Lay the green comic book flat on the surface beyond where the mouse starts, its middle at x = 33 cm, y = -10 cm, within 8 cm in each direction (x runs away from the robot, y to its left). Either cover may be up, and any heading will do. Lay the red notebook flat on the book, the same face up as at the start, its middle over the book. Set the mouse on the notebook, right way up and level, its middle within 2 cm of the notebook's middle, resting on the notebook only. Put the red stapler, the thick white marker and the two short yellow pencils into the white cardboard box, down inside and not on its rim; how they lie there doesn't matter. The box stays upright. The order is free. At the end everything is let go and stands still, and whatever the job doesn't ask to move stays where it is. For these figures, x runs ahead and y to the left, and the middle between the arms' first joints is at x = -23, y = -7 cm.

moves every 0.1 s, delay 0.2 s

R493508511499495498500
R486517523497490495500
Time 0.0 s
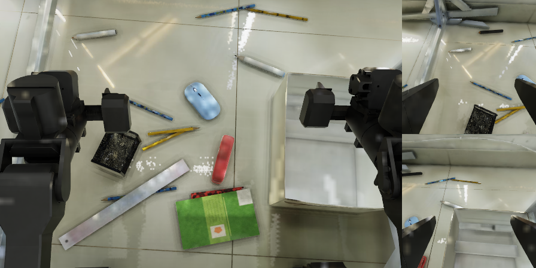C574 R569648313501562579600500499086 L454651312496566575600500506087

R478528536495484493500
R474533544494481492500
R470534547495480491493
R469532548497481491493
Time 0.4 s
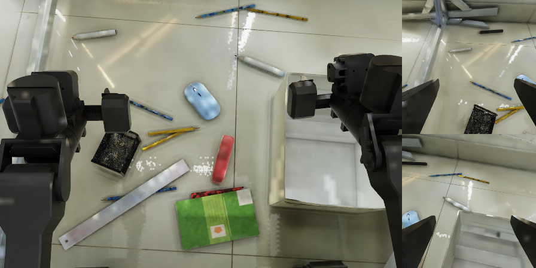C574 R563657323494566575599493514086 L454651312496566575600500506086

R469532548498481492488
R470533548497481492492
R473537546496480492485
R474540544495479492495
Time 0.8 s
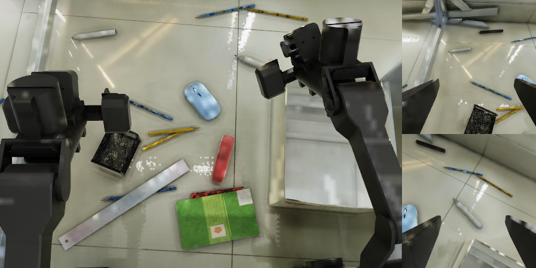C574 R550671341482571568590483541068 L454651312496566575600500506086

R482548537491477493484
R489554532487475493494
R500557519485476497490
R507556509484478499500
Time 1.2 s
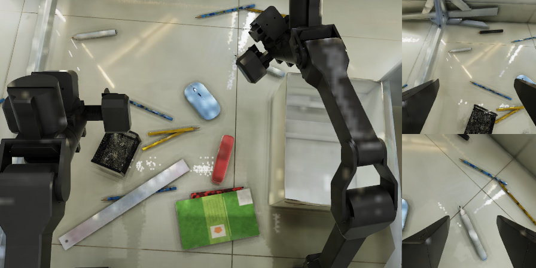C574 R541690357471580553571480568048 L454651312496566575600500506086

R508547501488486501500
R505535499493492502500
R501517500498497502500
R500504501
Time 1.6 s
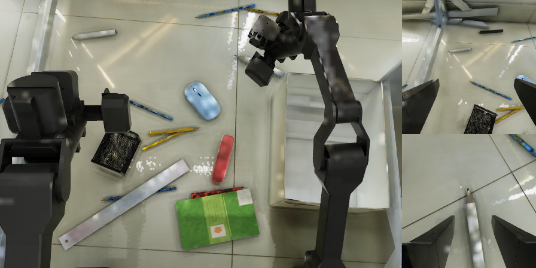C574 R544711359462588528551495586042 L454651312496566575600500506086

hold
hold
hold
hold
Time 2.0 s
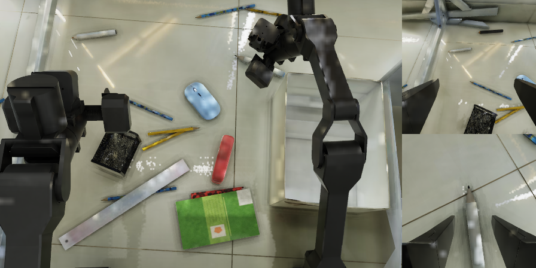C574 R544714360460588526550497587042 L454651312496566575600500506086

R497509502
R494520503
R495521502
R499518501
R500508500500501500460
R501503500500501500460
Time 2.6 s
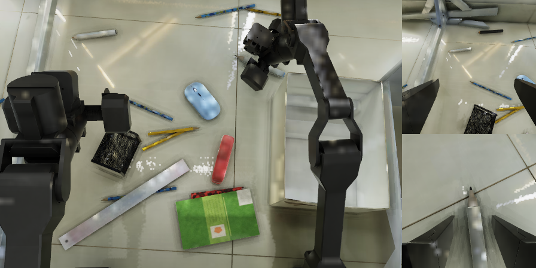C574 R542720360460588526549497587042 L454651312496566575600500506086

R500502499499500500472
R500500500500500500487
R500500500500500500488
R500501500499500500488
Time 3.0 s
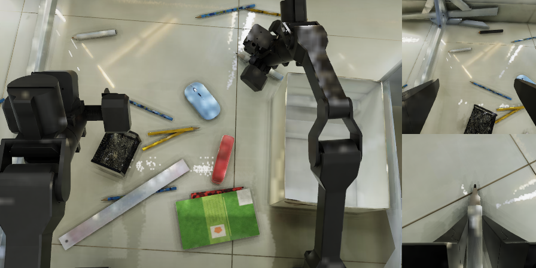C574 R542721360461588526550497586013 L454651312496566575600500506086

hold
hold
hold
hold
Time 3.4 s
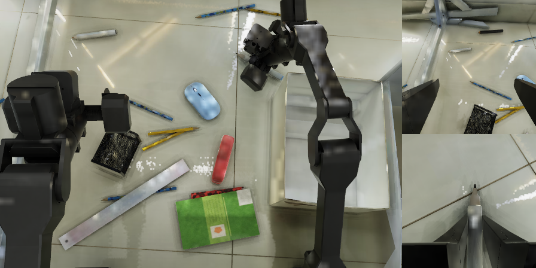C574 R542721360461588526550497586013 L454651312496566575600500506086

hold
R500490500
R500481500501500499490
R498462502507498497490
R496446505513497494490
R501438501516494490490
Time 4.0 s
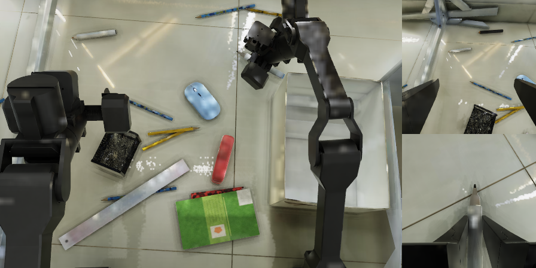C574 R542716360461588527550496586013 L454651312496566575600500506086

R506436495517493488490
R519446479509492487490
R530455467502491487490
R538465457496491488490
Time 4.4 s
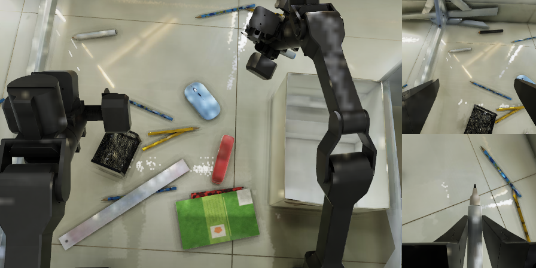C574 R544692360469585542540472587013 L454651312496566575600500506086

R540473452492492489490
R539478449490492491490
R539482446488492493490
R533492443488493495490
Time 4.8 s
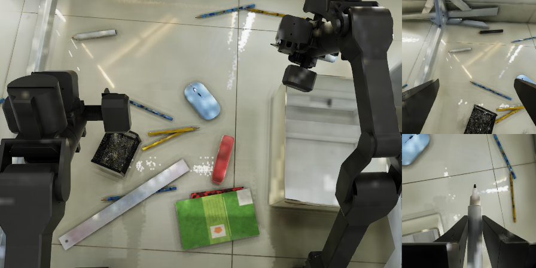C574 R559678344478592534525472593012 L454651312496566575600500506086

R527501441488494496490
R516522443489493500490
R510537446489493503490
R504550451490494506490
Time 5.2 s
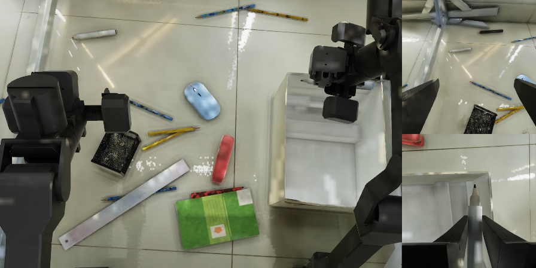C574 R572676321481597516514486598012 L454651312496566575600500506086

R501553457492495508490
R499556461493496509490
R498557465494497509490
R497549475496499507490
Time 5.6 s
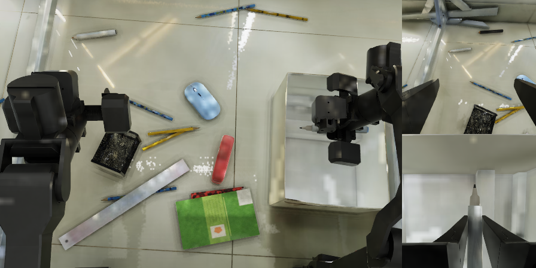C574 R575694302473596502507500600012 L454651312496566575600500506086

R497541484498499504490
R498529494
R498522498
R499510500500500501522
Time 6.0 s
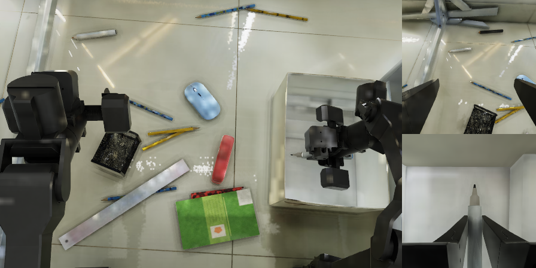C574 R574713293465594496505506600012 L454651312496566575600500506086

R500503499500500501522
R500499501500500500520
hold
hold
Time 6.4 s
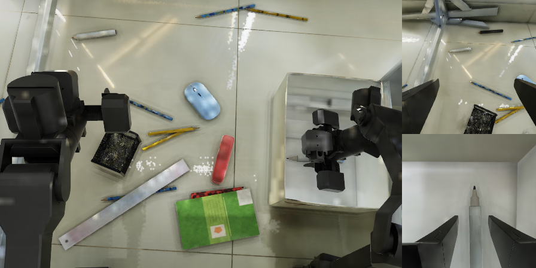C574 R574717293464593497505506600035 L454651312496566575600500506086

hold
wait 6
R501488500
R502477500
R498457504502499498500
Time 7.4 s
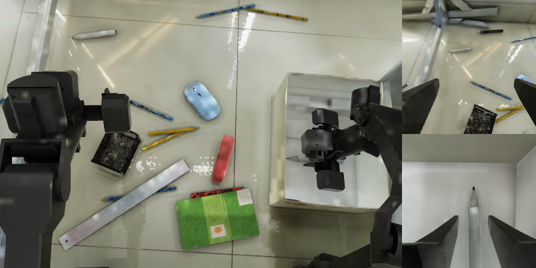C574 R574716293465593496505506600034 L454651312496566575600500506086

R493443508503499497500
R485436513505498495500
R479437514504498495500
R466445515505494494500
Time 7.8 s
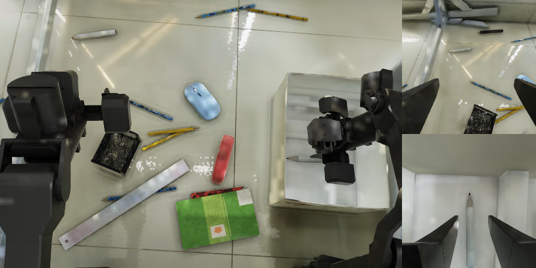C574 R572698295467594498503503600034 L454651312496566575600500506086

R457454515505491494500
R444475514503488494500
R437491514503487494500
R433506512502486495500
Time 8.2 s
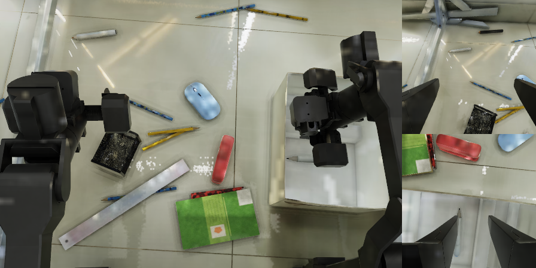C574 R558678301475597502494496600034 L454651312496566575600500506086

R434513511501487495500
R436520511500489494500
R437524512500489494500
R440530511499491494506
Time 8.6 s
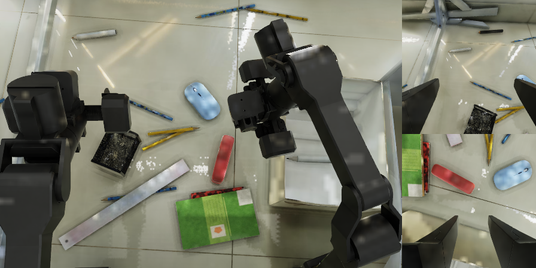C574 R532681305482598500475495597034 L454651312496566575600500506086

R443534511499493494506
R449540509500494494500
R454544508501495495500
R470540505501497497500
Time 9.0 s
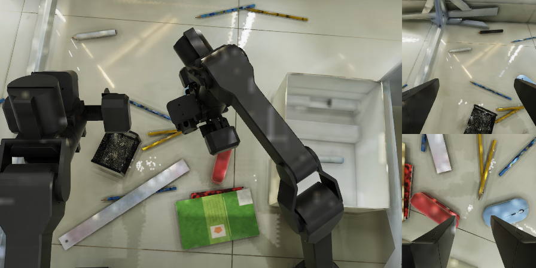C574 R508693309491600498463499593039 L454651312496566575600500506086

R483533503
R494518502
R498507501
hold
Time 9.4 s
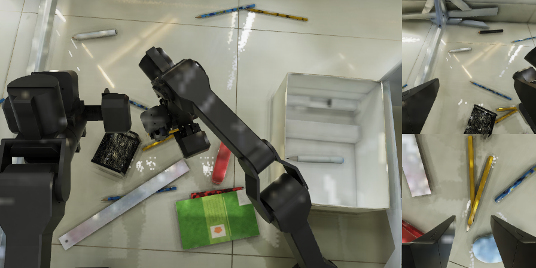C574 R497708310495600499460499592039 L454651312496566575600500506086

hold
hold
hold
R499512501501500500500
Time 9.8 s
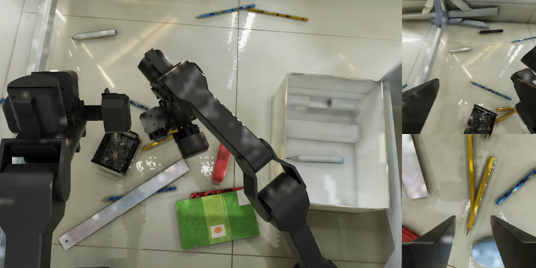C574 R497709310495600499460499592039 L454651312496566575600500506086

R500524503
R500529502501500500500
R500526501
R499519499
R499513500
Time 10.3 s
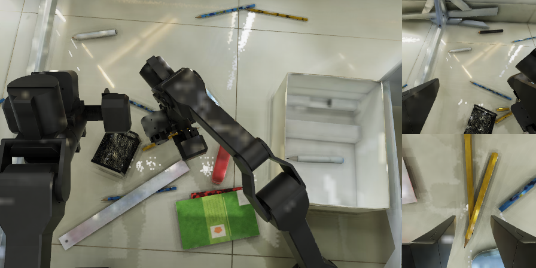C574 R497717311494600500460497592039 L454651312496566575600500506086

R500508500500500500460
R501504499500500500460
R501501499500500500475
R500500500500500500495
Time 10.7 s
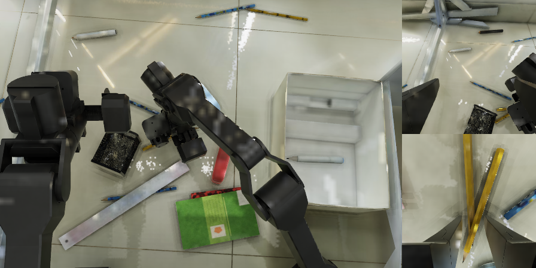C574 R497722311494600501460497592015 L454651312496566575600500506086

hold
hold
hold
hold
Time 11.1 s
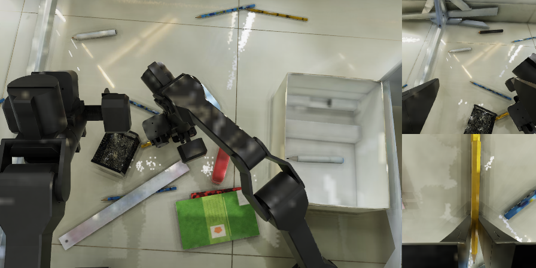C574 R497722311494600501460497592005 L454651312496566575600500506086

hold
hold
hold
hold
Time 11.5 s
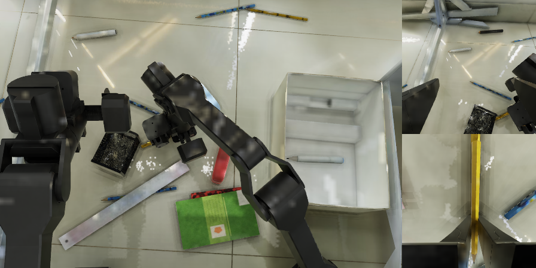C574 R497722311494600501460497592005 L454651312496566575600500506086

hold
hold
hold
hold
hold
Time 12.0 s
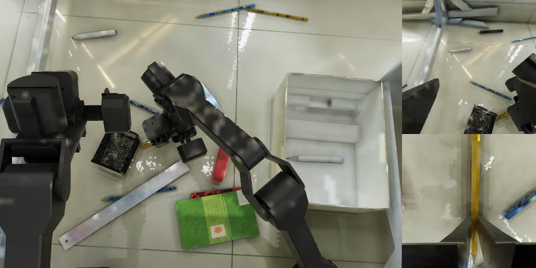C574 R497722311494600501460497592005 L454651312496566575600499506086

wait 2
R501491499
R502481499
R514467496501504499496
R526458492501507499496
R538455489502511499496
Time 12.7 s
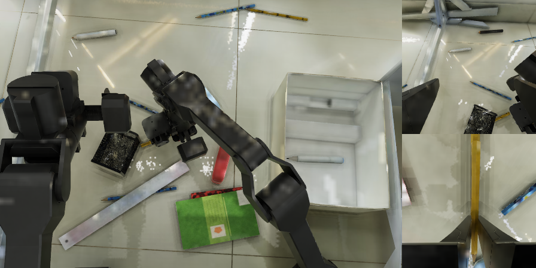C574 R498717310494600501460497592005 L454651312496566575600499506086

R544455488502513499496
R547456487502515499496
R549457487502517499496
R550458487502520501496
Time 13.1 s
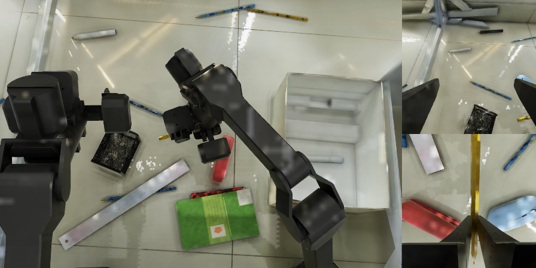C574 R512699307496600504475495597005 L454651312496566575600499506086

R551460488502522502496
R555466488502526502496
R558471488502530502496
R562481487502531501496
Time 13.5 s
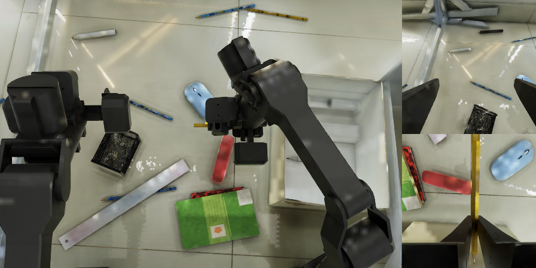C574 R533682303497600509503491600004 L454651312496566575600499506086

R564489487502531501496
R566498486501530499496
R566503486499529498496
R562512485496524498496
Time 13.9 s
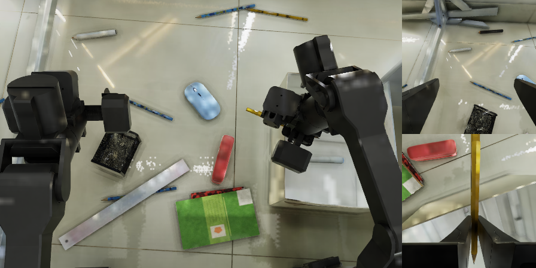C574 R558675299500599512544489589004 L454651312496566575600499506086

R558520484494519498496
R542535484488503500496
R526545486484489503496
R506555489482477508496
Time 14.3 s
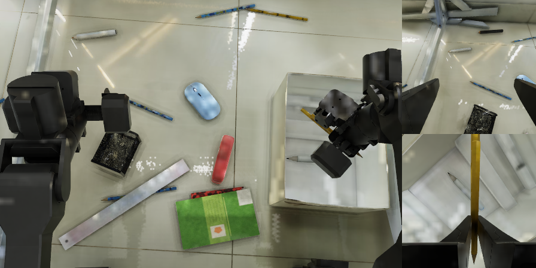C574 R581681294506600505569492572004 L454651312496566575600499506086

R495558492483472511496
R492551494488478509496
R494541496493486506496
R497529498497494502496
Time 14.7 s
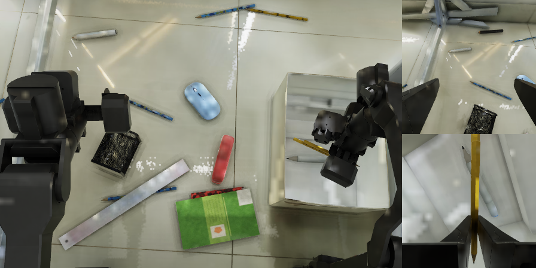C574 R585701289499598482544517588004 L454651312496566575600499506086

R499521499
R499510500501500500522
R499503500500500501522
R500500500500500501519
